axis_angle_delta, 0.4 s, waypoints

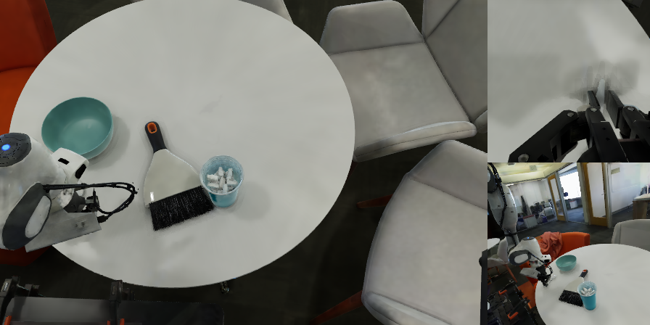R 373 23 20, 0 0 -100, -33 95 0, 16. Camera 58 -342 928, 46 -1 -89, 1 -100 1

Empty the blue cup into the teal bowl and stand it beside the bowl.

position: -0.2 0.0 0.3; rotation: 0.21 -0.32 -0.93 0.2; gripper: 2.8
